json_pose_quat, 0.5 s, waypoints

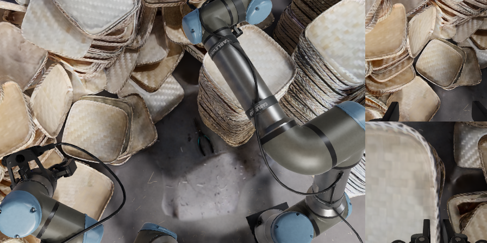R 642 -275 491, -14 1 -99, 91 39 -13, 18. L 377 329 616, 48 2 -88, 2 -100 -1, 87. Camera 116 53 1541, 27 -10 -96, -33 -94 0
{"right": {"position": [0.642, -0.275, 0.491], "rotation": [0.063, -0.553, -0.830, 0.034], "gripper": 0.018}, "left": {"position": [0.377, 0.329, 0.616], "rotation": [0.007, -0.969, -0.009, -0.248], "gripper": 0.087}}

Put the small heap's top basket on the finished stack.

{"right": {"position": [0.641, -0.269, 0.520], "rotation": [0.063, -0.552, -0.831, 0.034], "gripper": 0.038}, "left": {"position": [0.391, 0.330, 0.645]}}
